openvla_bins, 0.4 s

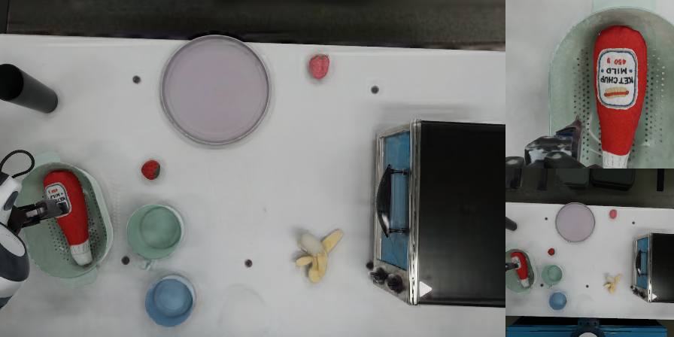R -428 97 869, -1 4 100, 95 -30 2, 85. Camera 1054, 1 -4 -100

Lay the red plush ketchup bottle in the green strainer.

128 128 129 128 128 128 255
